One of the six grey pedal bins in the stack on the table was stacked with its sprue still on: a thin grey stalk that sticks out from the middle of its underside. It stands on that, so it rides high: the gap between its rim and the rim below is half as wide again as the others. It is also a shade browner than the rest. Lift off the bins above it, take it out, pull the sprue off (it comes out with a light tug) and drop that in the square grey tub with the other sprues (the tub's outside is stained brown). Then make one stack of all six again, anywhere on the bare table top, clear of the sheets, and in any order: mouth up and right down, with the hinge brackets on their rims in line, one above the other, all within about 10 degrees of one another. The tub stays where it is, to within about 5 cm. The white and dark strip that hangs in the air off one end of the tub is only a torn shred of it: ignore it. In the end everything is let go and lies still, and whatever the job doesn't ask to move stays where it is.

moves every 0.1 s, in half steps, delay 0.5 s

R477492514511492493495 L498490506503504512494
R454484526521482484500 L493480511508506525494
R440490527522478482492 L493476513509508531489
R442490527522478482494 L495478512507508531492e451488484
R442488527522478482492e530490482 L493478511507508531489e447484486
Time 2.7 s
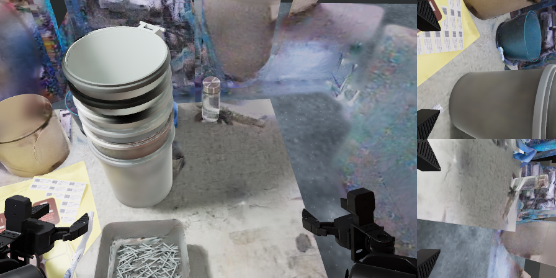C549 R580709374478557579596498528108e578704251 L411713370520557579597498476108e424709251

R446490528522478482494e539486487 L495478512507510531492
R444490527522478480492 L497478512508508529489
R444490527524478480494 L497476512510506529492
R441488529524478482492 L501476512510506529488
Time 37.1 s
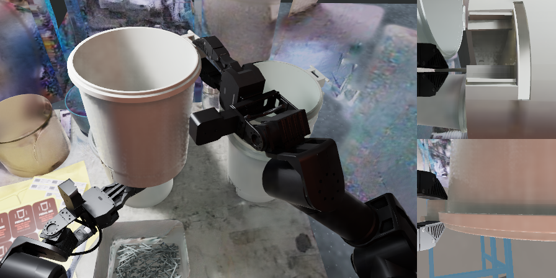C549 R496603401450505586504400509032e586657315 L467677379566500575575497434005e406702252

R522484502 L500516480499504510497
R544468506 L497530460499506518497
R561456509 L493530457498506520497
R563456509504502500490 L495528463499504518497
R562458507 L497526466499504518497
R561458509502504500490 L499528466497506516497
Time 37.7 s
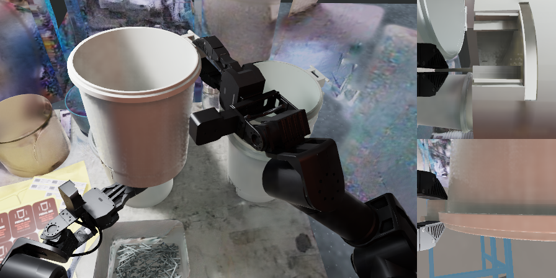C549 R497602401449506586504400509032e587656314 L467679378567502574574498433005e404702250

R561456509 L497526466497506516497
R560456507502502500490 L497528468497506516497
R562458507504502498490 L499528466497506514497
R563460509 L497528466495506514497
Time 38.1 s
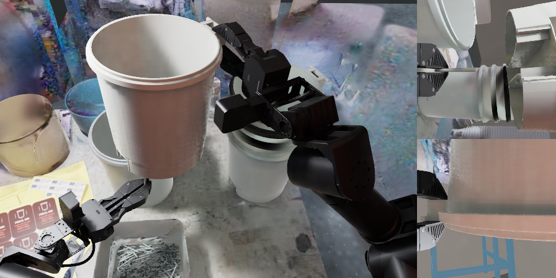C549 R508594402449504586504400507032e593653313 L466685370569512572571508430005e399698245

R563462511 L499528466495506514497
R563460513502504500490 L496526470497506516497
R565466517 L499528468495506514497
R565470519502504500490 L499526468495506514497e489488483
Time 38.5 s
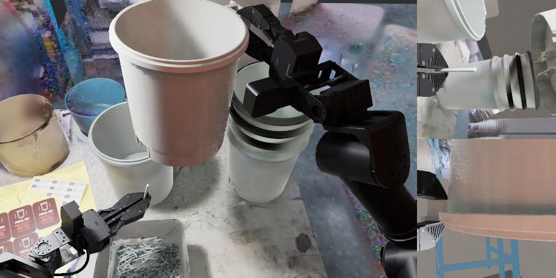C549 R520585403451503587503400505032e598650311 L466690363570521568567513427005e394695241

R568476524 L499528466495508514497e491488483
R568480526502504500490 L499526468495508512497
R568486530 L499528468495506512497
R565492534502504500490 L501530468495506512497
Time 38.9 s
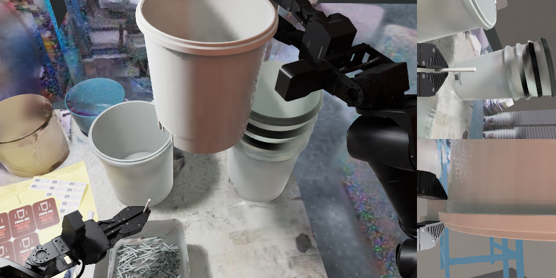C549 R532578406452502587503400503032e602646308 L465696357570530565563517424005e390691237

R563498537502506500490 L501530468495508512497
R563502539500506500490 L499530468493508513497
R561506539500506500490 L498524472495506512497
R559510541 L500520476495504508497
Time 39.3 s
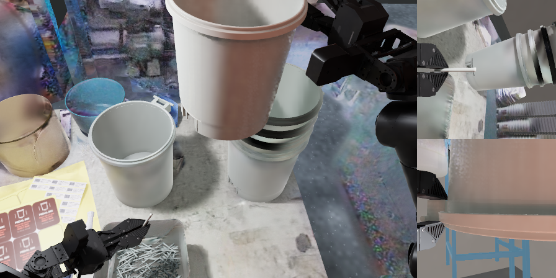C549 R545574411454501589502400502032e605643307 L465702350570538560557520420005e387688234

R555514543500506500490 L501512484498504504497
R557516545500506500490 L500504494
R555516543500504500490 L500502498500500502537
R557514545498506500490 L498502500500500502537
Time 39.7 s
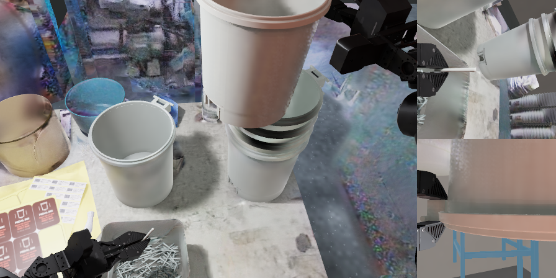C549 R557574419457500590501400500032e607641306 L465708344570547555551521417005e385685233

R547522538 L500500500500500502530
R537530533500504500490 L500500500500500500512
R522552520
R505566506
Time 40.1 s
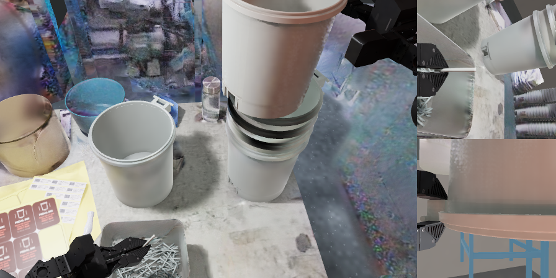C549 R569577428461499592500400499032e607639306 L465710342570548553550521416010e384684232

R498578502e509548483
R500576500e507546483
R500574500
R500576500
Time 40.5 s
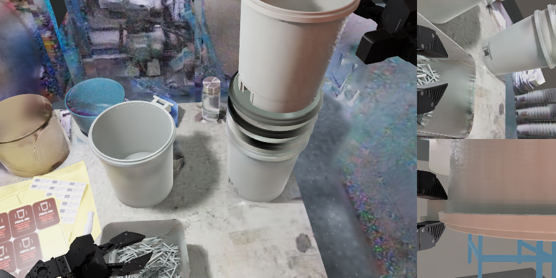C549 R577583434464499593499400499032e607639306 L465710342569549553550521416040e384684232

R502576500
R500576500
R502576500 L496498506504500502500
R502576500 L493494509508498505500
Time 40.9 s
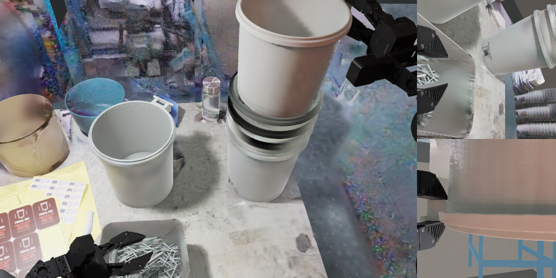C549 R577597434464499593499400499032e608647302 L465710342569549553550521416040e384684232

R500576500 L488484519513496507500
R500576500 L484476527519496508500
R500570500 L477470534525494512500
R502566498 L473472540527492514500
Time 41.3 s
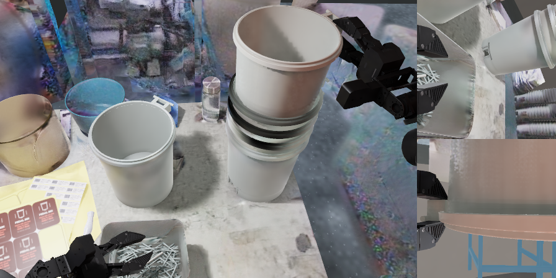C549 R577612434464499593499400499032e610653298 L465709343569548553550522416040e384683232

R502550498 L468468544529492514500
R502536500 L464468547531490517500
R502516500 L458472549530488521500
R502510500 L460474547528488520500
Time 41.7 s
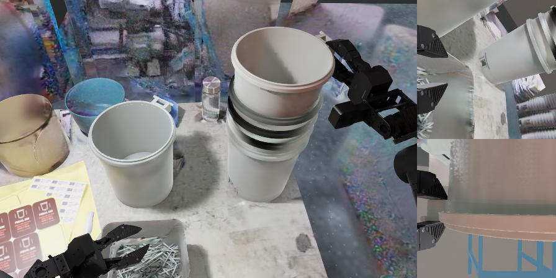C549 R577626435464499593499400499032e611658295 L461706348564545563551536422040e383683232

R500504500 L456476547528486520495e503506506
L456480547526484520495e505508506
R502504500 L454484546524482520500
R502504500 L452486544524482520500
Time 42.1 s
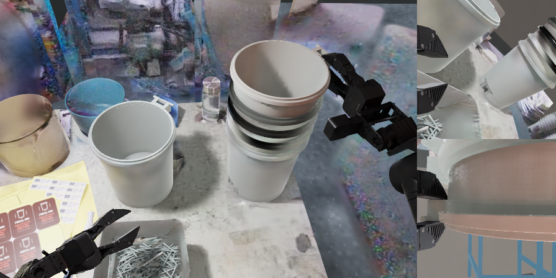C549 R577633434464500593499400499032e612660293 L453699358553537576550559437040e382682232

L450488544522482522500
L450490544520482524500
L452482544520482524500
L454480544520482526500
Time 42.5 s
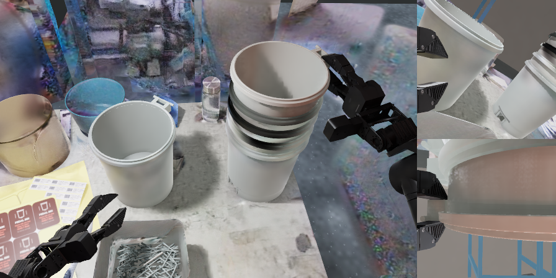C549 R577633434464500593499400499032e612660293 L443695368537528589546578457036e382682234

L454476544518480528500
L456476543516480525500
L480482524509490515500
L482484523507492513495
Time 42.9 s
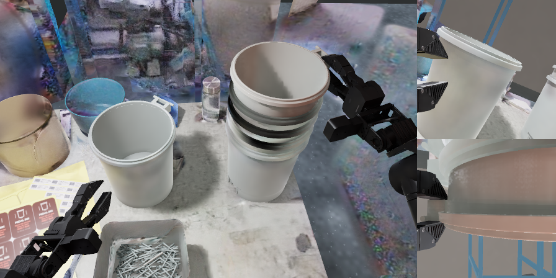C549 R577634434464500593500400500032e612660293 L432692378520518596535590476036e382683238

L476478526508490519495
L476480526509488517500
L487488517505494508500e507508517
L491490513503496508500
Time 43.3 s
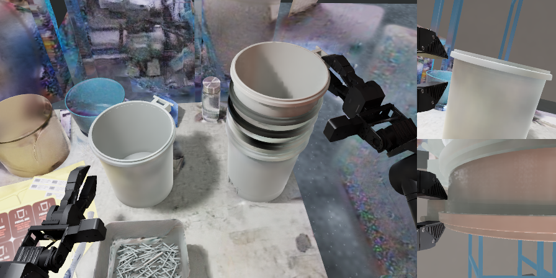C549 R577634434464500593500400500032e612660293 L424688385506509599522597490036e381683244

L489486513503494510500
L491486513503494508500
L491490511503496506500
L491492509501496506500
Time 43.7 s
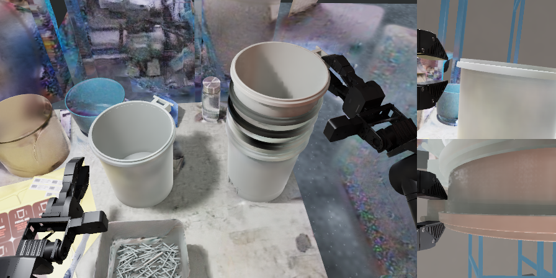C549 R577634434464500593500400500032e612660293 L419685390498504600512599496031e381683249

L491492509501496506500
L493490509503496506500
L491490509502496504500
L498494506
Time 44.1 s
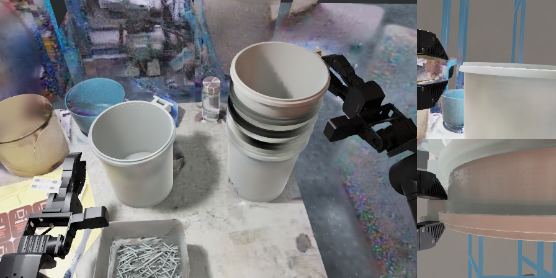C549 R577634434464500593500400500032e612660293 L417682392494502600505600499031e382684251

L500496502
hold
hold
hold
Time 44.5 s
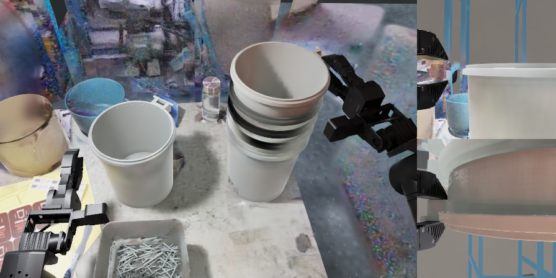C549 R577634434464500593500400500032e612660293 L415681393492500600501600500031e382684253

R500502500
hold
R502504500500500500514
R506504502500500500509
R519504508500500500507
R533504513
R546500508
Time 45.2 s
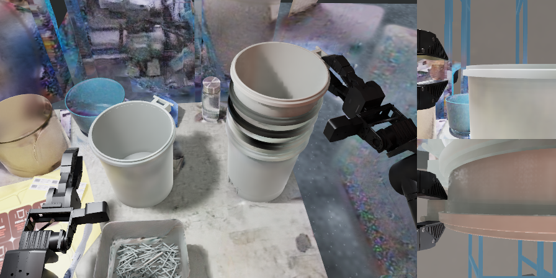C549 R577634434464500593500400500032e612660293 L415681394491500600501600500031e382684253

R548500502
R546498474
R540498447
R522512434
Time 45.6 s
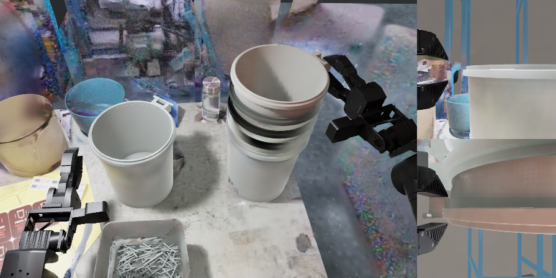C549 R579635435463500593500400500040e612660293 L415681394491500600501600500031e382684253

R503532434
R483540434
R475544438
R465550439496496498500
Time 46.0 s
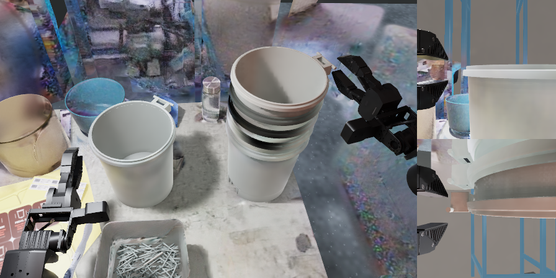C549 R589632430464498593501400498041e616658288 L415681394491500600501600500031e382684254

R467550441e517498439
R469550441e511510443
R467546439
R465546441
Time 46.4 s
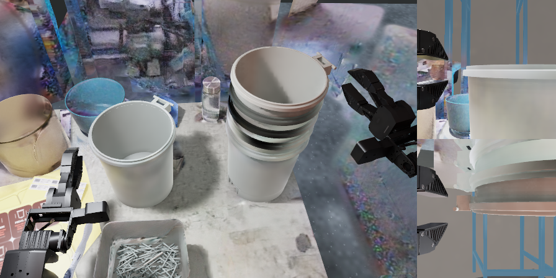C549 R588636417464497593501400498041e623656274 L415681394491500600501600500031e382684254

R465546443498498498500
R460542447498496500500
R456540448
R452538452496494500500
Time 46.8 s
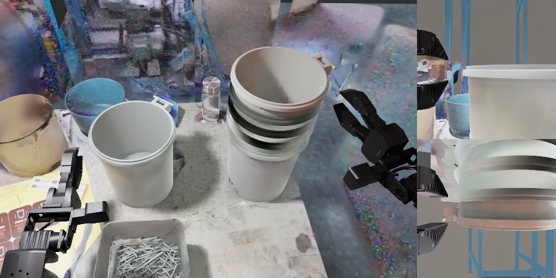C549 R581642405463498593501400498041e626657262 L415681394491500600501600500031e382684254

R447538456498492500500
R445536463498492498495
R439538465496492500495
R436536469498492500495
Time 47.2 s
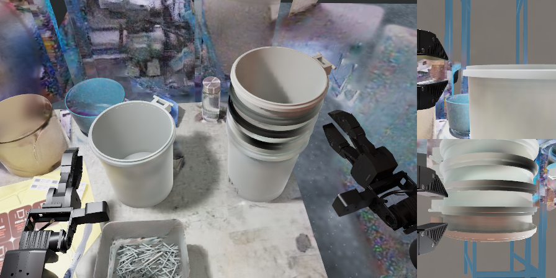C549 R575648395462498592500400498041e625663254 L415681394491500600501600500031e382684254

R434536472498492500500
R433536480498494500500
R431532484498494500500
R429530490
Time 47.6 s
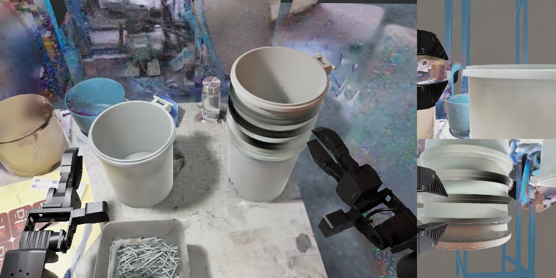C549 R562654386456499590500400499037e622668248 L415681394491500600501600500031e382684254

R428528496
R426526500
R425526504
R427524512
